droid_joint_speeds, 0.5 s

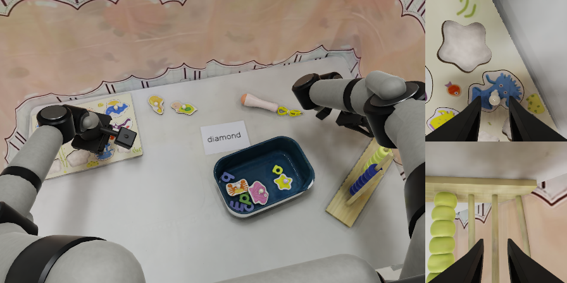R joints -60 20 -99 -44 -6 71 -80, 363 -422 87, -52 -56 -65, 72 -70 3, 24. L joints -38 39 -46 -69 -37 -10 -67, 504 257 25, 0 0 -100, -89 45 0, 28. Camera 19 69 871, 45 -11 -88, -23 -97 0

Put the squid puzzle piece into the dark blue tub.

[0.00, 0.00, 0.00, 0.00, 0.00, 0.00, 0.00, 0.72, 0.00, 0.00, 0.00, 0.01, -0.01, -0.02, 0.01, 0.93]
